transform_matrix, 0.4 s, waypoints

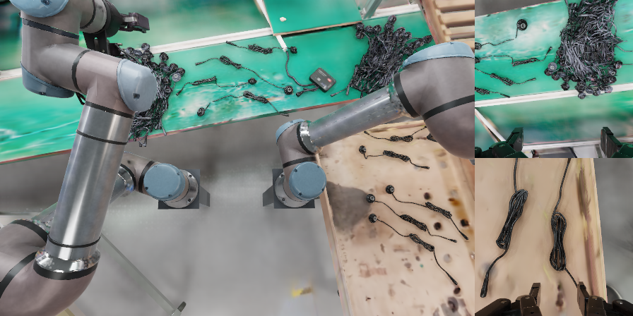R 245 -843 -10, 0 -1 -100, 100 0 0, 45. L 373 287 443, 53 -1 -85, -1 100 -2, 88. Camera -108 0 986, 23 -1 -97, -1 -100 0
right matrix: 0.002 1.000 -0.001 0.245 1.000 -0.002 -0.005 -0.843 -0.005 -0.001 -1.000 -0.010; gripper: 0.045
left matrix: -0.851 -0.009 0.526 0.373 -0.017 1.000 -0.011 0.287 -0.526 -0.018 -0.850 0.443; gripper: 0.088

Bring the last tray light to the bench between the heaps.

right matrix: -0.011 1.000 0.007 0.247 1.000 0.011 0.005 -0.787 0.005 0.007 -1.000 -0.074; gripper: 0.046
